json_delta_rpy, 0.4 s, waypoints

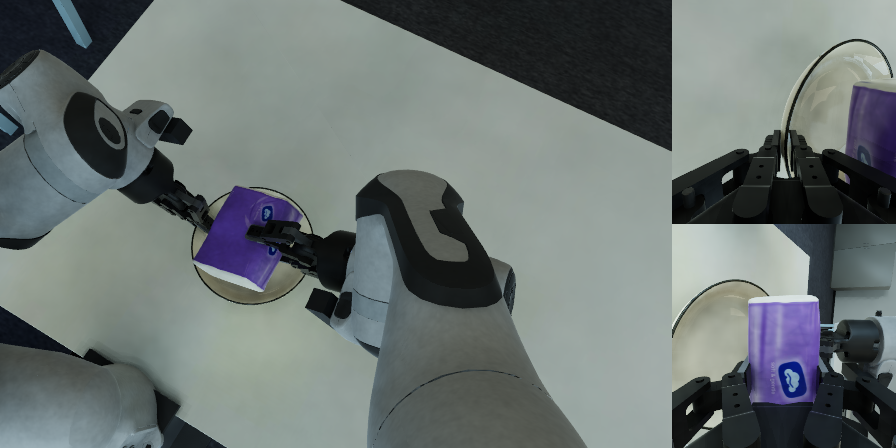R 306 137 183, -11 87 -48, -6 48 87, 48. L 302 265 104, 3 -50 -87, 4 -87 50, 8. Camera 145 -58 924, 29 17 -94, 50 -87 0

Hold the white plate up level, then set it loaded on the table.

{"right": {"position": {"x": 7.4, "y": 23.9, "z": -30.1}, "rotation": {"roll": -2.1, "pitch": -0.2, "yaw": 0.0}, "grip": 0.74}, "left": {"position": {"x": 2.0, "y": -0.8, "z": -1.7}, "rotation": {"roll": -3.6, "pitch": 0.7, "yaw": 0.0}, "grip": 0.00}}
